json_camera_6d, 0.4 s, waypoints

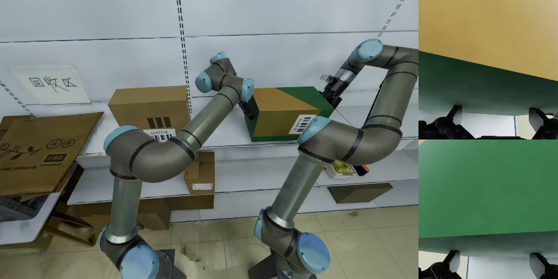R 526 -132 823, -47 80 38, -5 -45 89, 88. L 200 -113 816, 53 75 40, 6 44 -90, 87. Camera 1123, -1 -69 -72
{"right": {"position": [0.526, -0.132, 0.823], "rotation": [-0.880, -0.401, -0.255, -0.051, -0.454, 0.890], "gripper": 0.088}, "left": {"position": [0.200, -0.113, 0.816], "rotation": [0.844, -0.502, -0.191, 0.057, 0.437, -0.898], "gripper": 0.087}}

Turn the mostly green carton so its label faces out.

{"right": {"position": [0.524, -0.128, 0.828], "rotation": [-0.877, -0.408, -0.255, -0.055, -0.443, 0.895], "gripper": 0.088}, "left": {"position": [0.203, -0.108, 0.819], "rotation": [0.843, -0.504, -0.188, 0.053, 0.426, -0.903], "gripper": 0.087}}
